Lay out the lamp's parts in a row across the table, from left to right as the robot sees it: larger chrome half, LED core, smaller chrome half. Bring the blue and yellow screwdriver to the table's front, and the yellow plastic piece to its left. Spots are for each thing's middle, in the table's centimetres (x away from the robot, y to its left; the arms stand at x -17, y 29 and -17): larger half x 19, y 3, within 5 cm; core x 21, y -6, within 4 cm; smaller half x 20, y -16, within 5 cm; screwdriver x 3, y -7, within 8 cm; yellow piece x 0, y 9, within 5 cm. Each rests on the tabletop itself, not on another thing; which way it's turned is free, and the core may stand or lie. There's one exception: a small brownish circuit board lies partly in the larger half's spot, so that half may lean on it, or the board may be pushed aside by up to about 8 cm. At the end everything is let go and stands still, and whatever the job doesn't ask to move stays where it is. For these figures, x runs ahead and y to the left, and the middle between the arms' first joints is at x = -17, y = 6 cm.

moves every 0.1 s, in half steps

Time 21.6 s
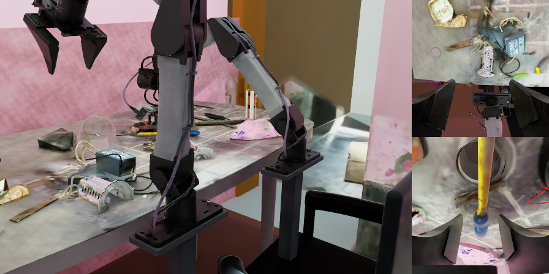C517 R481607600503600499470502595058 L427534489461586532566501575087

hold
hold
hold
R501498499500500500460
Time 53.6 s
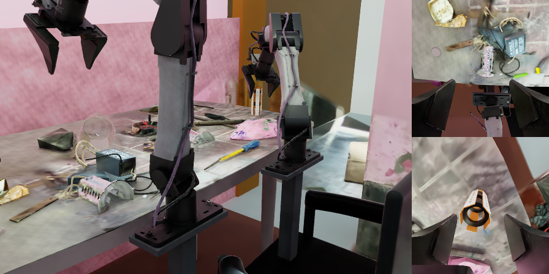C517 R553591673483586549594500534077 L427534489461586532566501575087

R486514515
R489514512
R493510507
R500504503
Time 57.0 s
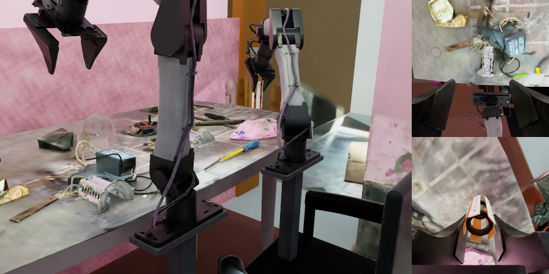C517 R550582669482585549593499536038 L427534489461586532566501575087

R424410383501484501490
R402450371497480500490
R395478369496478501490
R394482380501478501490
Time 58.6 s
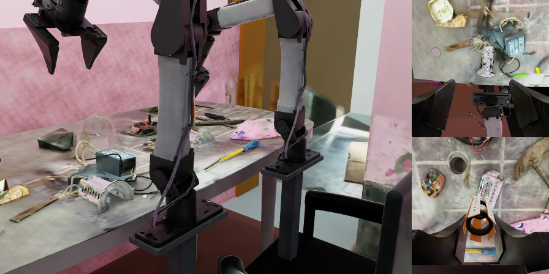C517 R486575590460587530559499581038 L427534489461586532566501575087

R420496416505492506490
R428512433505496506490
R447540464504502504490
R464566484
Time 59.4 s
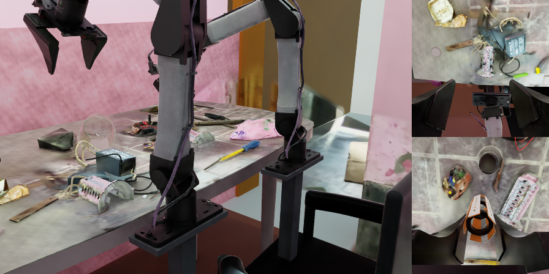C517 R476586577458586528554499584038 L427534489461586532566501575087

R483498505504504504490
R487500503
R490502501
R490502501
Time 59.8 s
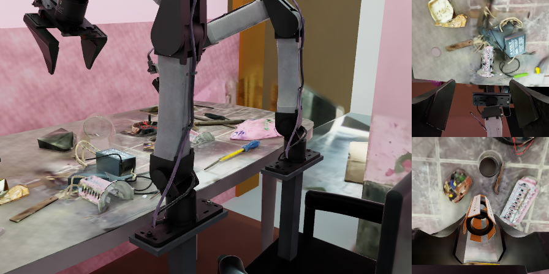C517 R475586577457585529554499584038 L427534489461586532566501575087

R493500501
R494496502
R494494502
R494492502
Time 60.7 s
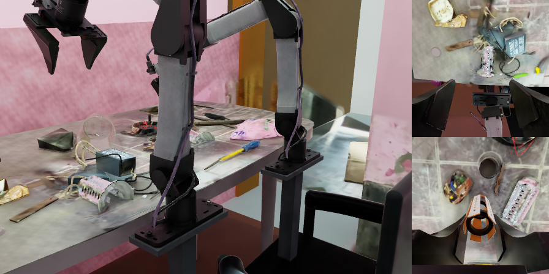C517 R474586578457585530555498583038 L427534489461586532566501575087

hold
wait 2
R500516500
R500532500
R503540500
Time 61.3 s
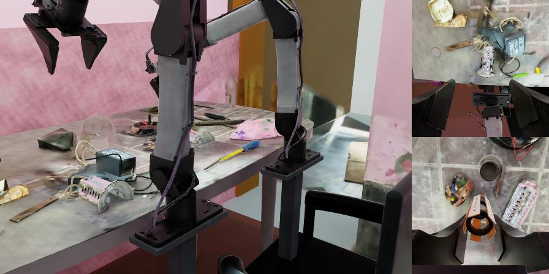C517 R473587578456584531555499583038 L427534489461586532566501575087

R509550498
R512542495
R510530496
R509520498
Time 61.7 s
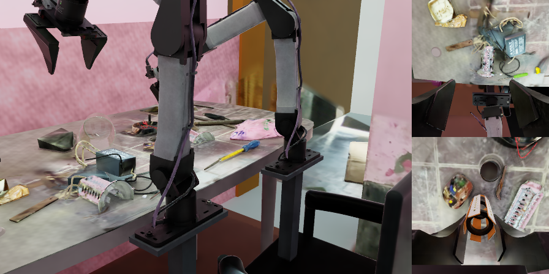C517 R473590578456584531555499583038 L427534489461586532566501575087

R510520496
R513520497
R514522495
R513518497499500496528
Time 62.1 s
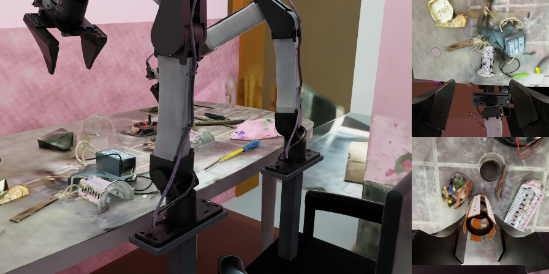C517 R473591578456585530555499583039 L427534489461586532566501575087

R509512498497500497528
R503504500499500499526
hold
hold
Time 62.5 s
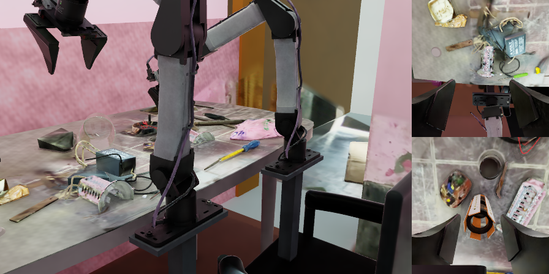C517 R474592578457585530555498583065 L427534489461586532566501575087

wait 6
R512480492 L504522499499500499500
R522458483 L511544498497502497500
R549420470 L522588494495502494500
R568380462 L527610495496504496500
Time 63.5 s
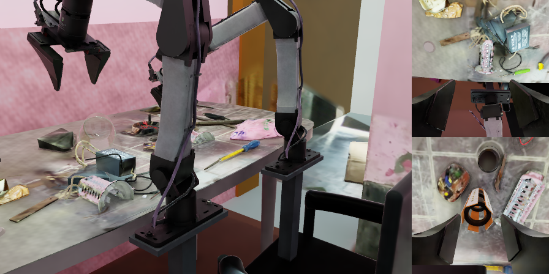C517 R478589576459587529555498583065 L430545487468591528566500575087

R595364477496500498500 L530626498497506500500
R615372497492500491500 L523634501499506501500
R643410526484498479500 L515630505500506503500
R669442543479496468500 L508624506500504503500
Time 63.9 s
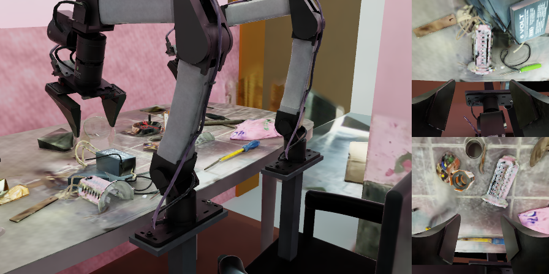C517 R493571580462588529559499581065 L439569485478594524568497573087

R669458540475492463500 L502600509501504507500
R660456530474486467500 L498580510502504509500
R631456515476482473500 L494550511504502510500
R611466508477480477500 L490530509504500510500
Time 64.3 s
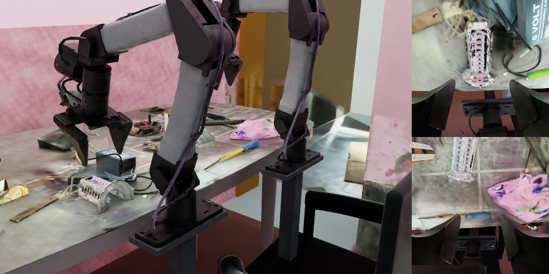C517 R516564591476594523562497578065 L441584485480595524570497571087

R580480494478480482500 L490512509504500510500
R557488486482482486500 L491504505502500509500
R534488481488484492500 L496500501501498507500
R520488480490488495500
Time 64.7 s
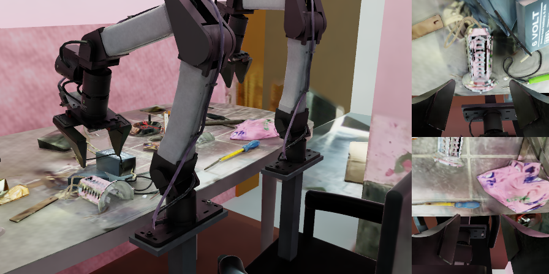C517 R524563592481597516558498582065 L440585486478594525570497571087

R510488481493492498500
R508488485494494500500
R507488486494494500500
R507488486494494500500
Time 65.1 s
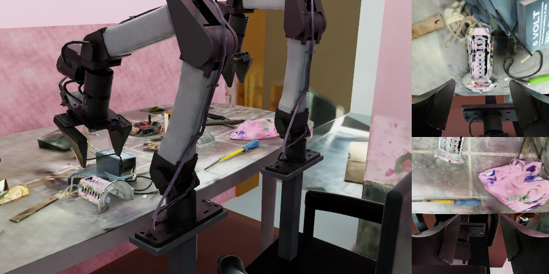C517 R524563591481597515556498583065 L440584485476594525570499571087

R505490488496496501500
R505496490
R505498493
R502498496
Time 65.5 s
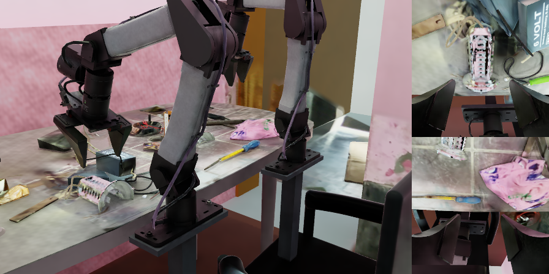C517 R525562590481597512555500584065 L440585485476594525570499572087

hold
hold
hold
L495518507
L491538511
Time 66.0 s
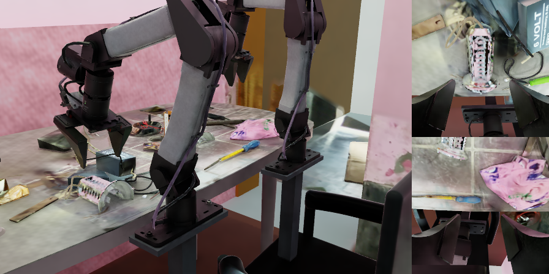C517 R525562590481597512555500584065 L440586486476594525570499572087

L485558516
L478568520
L473564521
L473554521
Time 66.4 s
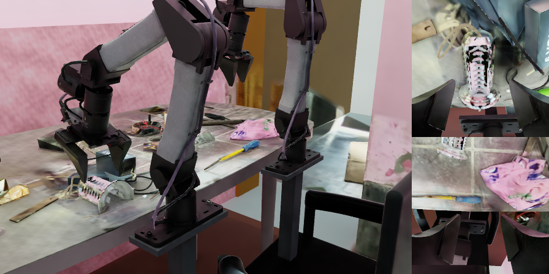C517 R525562590481597512555500584065 L439595487477594524570499572087

L473544518
L478540517
L482538513
L484538512
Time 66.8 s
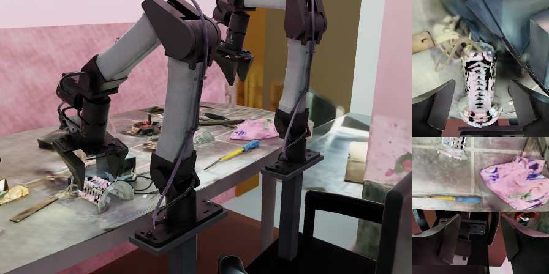C517 R525562590481597513555500584065 L436601490476594525570499572087

L485538510
L487538509
L493530507
L494520505
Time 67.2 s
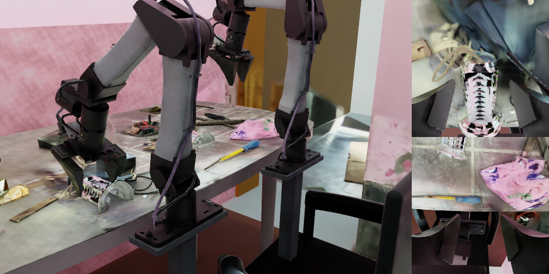C517 R525562590481597513555500584065 L435604491475593526570499572087

L497514503
L499514501
L500514500
L501514499
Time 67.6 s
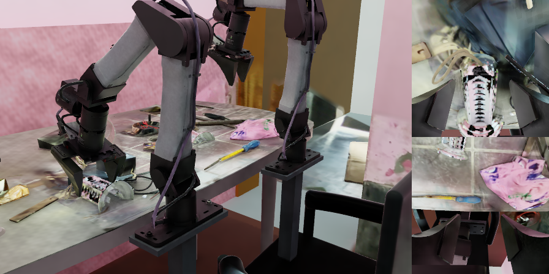C517 R525562590481597513555500584065 L434605491475593526570499572087

L501510499
L500506497
hold
hold
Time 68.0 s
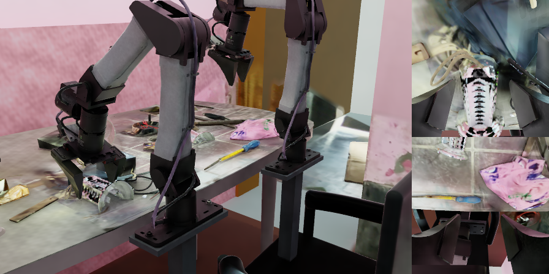C517 R525562590481597513555500584065 L434606491476594525570499572087

hold
hold
L500500500500500500460
L500500500500500500460
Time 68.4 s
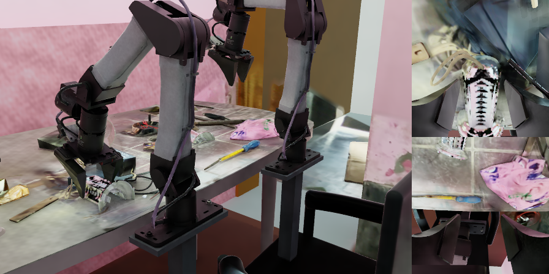C517 R525562590481597512555500584065 L434606491476594525570499572070

L500500500500500500460
L500500500500500500460
L500500500500500500460
L500500500501500499460
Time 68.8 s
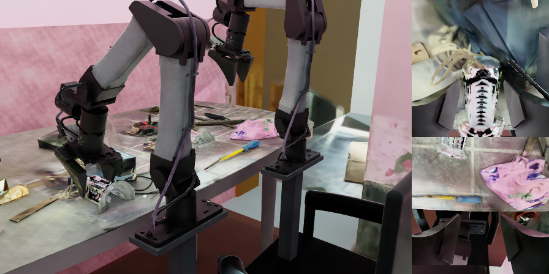C517 R525562590481597512555500584065 L434606491476594525570499572069

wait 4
L507490496
L513482488
L516452488
L519420486
L519378488
L515346492
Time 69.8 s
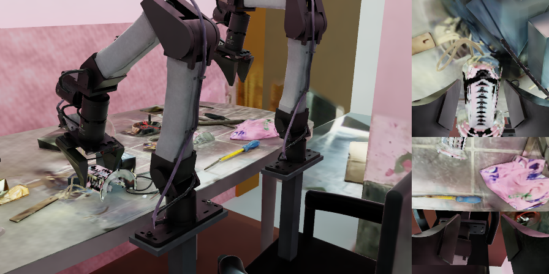C517 R525562590481597512555500584065 L435596490475594525570499572069

L522352513500492500490
L540374524496484496490
L557418559495468491490
L561448585494452490490
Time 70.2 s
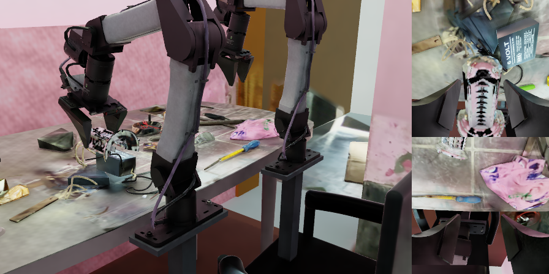C517 R525562590481597512555500584065 L438577500472592527567499575069

L556474611494438490490
L545486623495426494490
L538486627497420500490
L535482630500418503490
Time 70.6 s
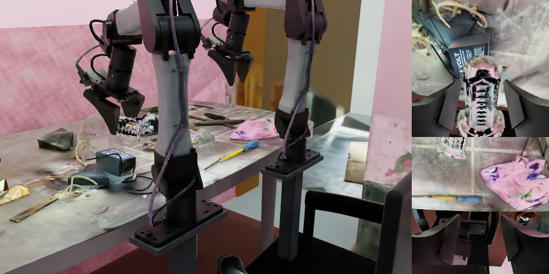C517 R525562590481597512555500584065 L447577525471594517546498589069

L532484627498418504490
L531486625498418504490
L529508602494426502490
L526528578494434502490
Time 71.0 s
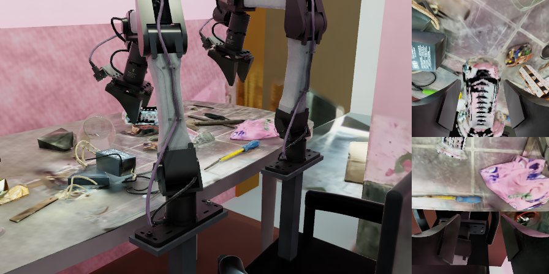C517 R525562590481597512555500584065 L452578551467594509515496599069

L518560535490450501490
L509582510490462504490
L503586495493476504490
L498588494496484504490
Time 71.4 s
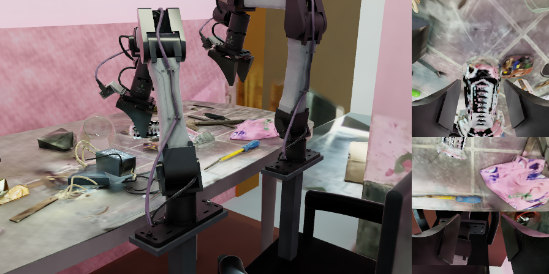C517 R525562590481597512555500584065 L454592554467595499497500600069

L496572498500492506490
L493554507501494507490
L493528507501496507490
L494512505501498507490
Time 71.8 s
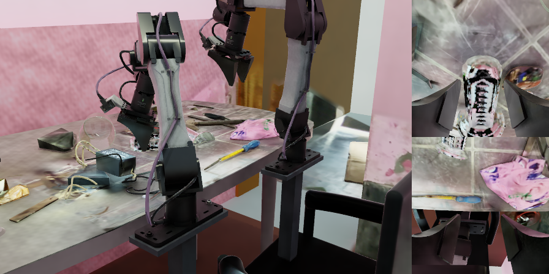C517 R525562590481597512555500584065 L454600554467594499495499600069

L496506498
L498504494
L498502491496498504490
L499502490496498504490
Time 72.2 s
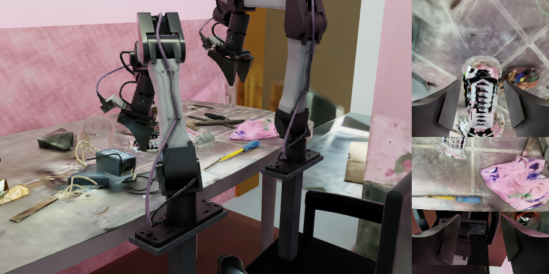C517 R525562590481597512555500584065 L453600555466594500495498600069

L499502490
L501502492
L501500492
L499500493
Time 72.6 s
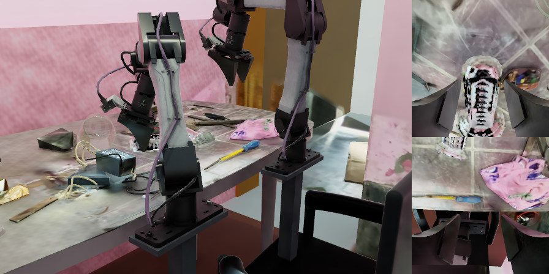C517 R525562590481597512555500584065 L453600555464593499494499600069

L502500493
L502500493
L502500493
L502516493
L500532494
L500538497
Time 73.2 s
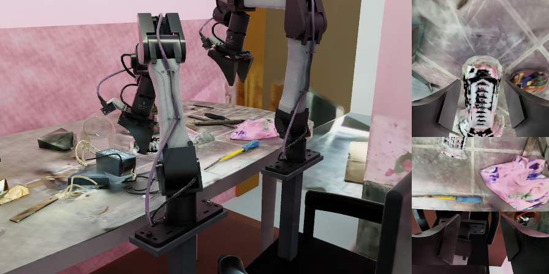C517 R525562590481597512555500584065 L454602552465594496494502600069

L498538507
L496524517506500500490
L494512521508500501490
L494504521510500502490
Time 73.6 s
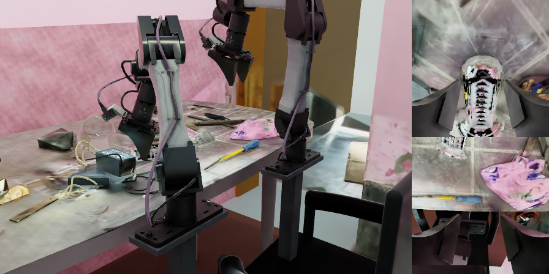C517 R525562590481597512555500584065 L454606551466594494494504600069

L494504521510500502490
L494504521508500501490
L494504521508500501490
L495504518507500502514
L496502514506500500511
L500502506503500500510
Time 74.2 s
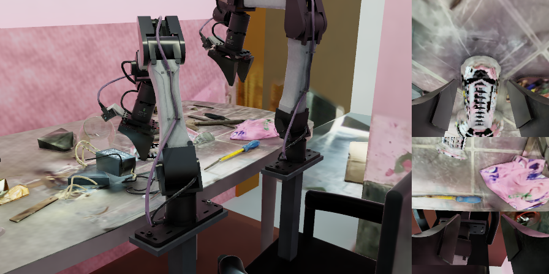C517 R525562590481597512555500584065 L453606554465593498494500600080

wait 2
L502500496
L502500496
L502500496
L502500496
L502500496
L502500496
hold
L509480498
L516460500
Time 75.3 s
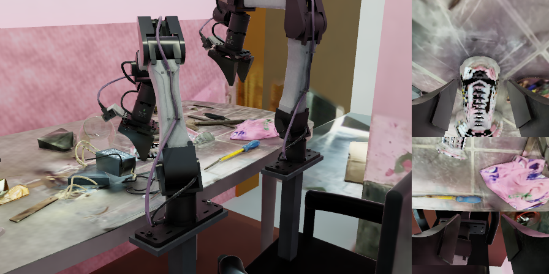C517 R525562590481597512555500584065 L454606554465593498494500600079

L528420499
L538380501
L532358485504502499500
L524350458
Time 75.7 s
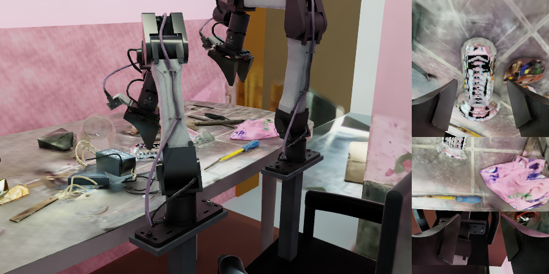C517 R525562590481597512555500584065 L458597554465594497496502600079

L503360409502502496500
L487370383503504495500
L475388360502506493500
L465404346499508490500
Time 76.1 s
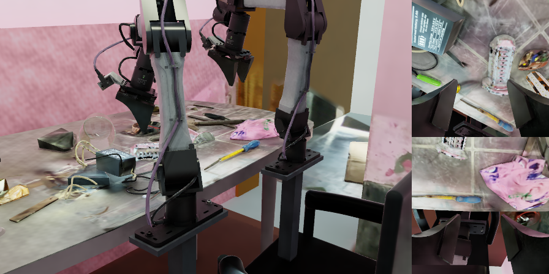C517 R525562590481597512555500584065 L455579538466594498494500600079

L468414352499512490500
L472418357499516490500
L478424367499518490500
L483430376499518490500
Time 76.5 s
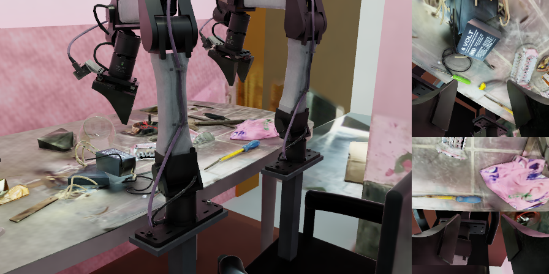C517 R525562590481597512555500584065 L447568517468595499495499600079

L492442395499518490500
L501454411499518490500
L507464435499518490500
L511472453501516492500
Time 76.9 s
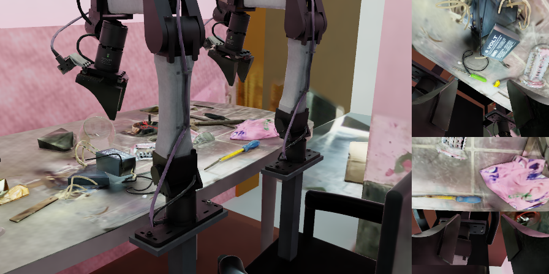C517 R525562590481597512555500584065 L444563505471596499499501600079

L515476471503512495500
L515478481503510497500
L515478487504508499500
L513480488504506499500
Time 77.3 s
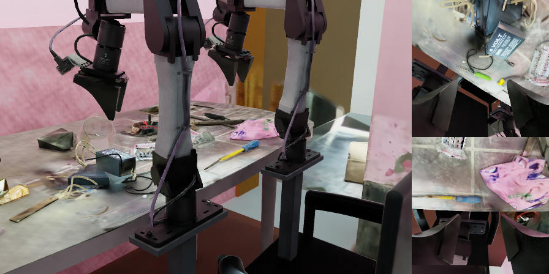C517 R525562590481597512555500584065 L444563504473596498501502600079

L512478489506506500500
L512480489507504499500
L510482491506504500500
L506488495
